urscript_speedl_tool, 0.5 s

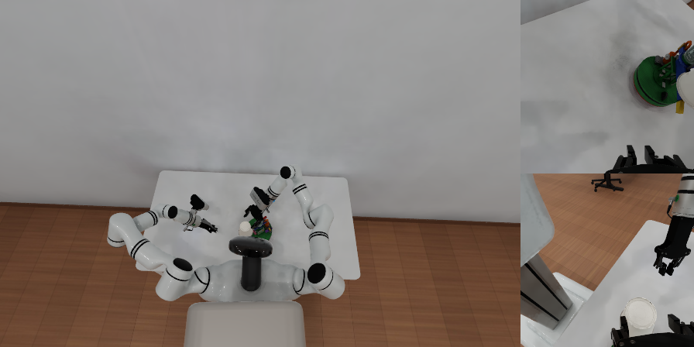R -33 1209 452, -51 79 -35, -56 0 83, 59. L -217 1322 454, 45 89 9, 67 -26 -69, 17. Camera 1473, 1 86 50, 100 -1 0

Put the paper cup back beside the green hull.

speedl(in_tool([-0.011, 0.000, 0.051, 0.00, 0.00, 0.00]), a=5) # right
rq_move(7) # right
speedl(in_tool([0.000, 0.000, 0.000, 0.00, 0.00, 0.00]), a=5) # left
rq_move(186) # left
